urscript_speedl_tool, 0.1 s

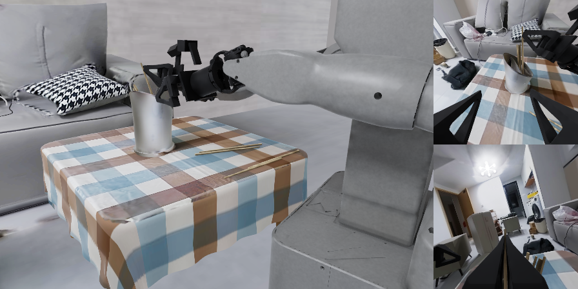R -196 96 918, -72 -37 -59, -69 28 67, 3. L -105 141 770, -74 37 56, 61 3 79, 89. Camera 329, 0 33 94, 100 0 0

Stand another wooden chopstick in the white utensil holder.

speedl(in_tool([-0.050, 0.015, -0.025, 0.00, 0.00, 0.00]), a=5) # right
rq_move(255) # right
speedl(in_tool([0.000, 0.000, 0.000, 0.00, 0.00, 0.00]), a=5) # left
rq_move(2) # left
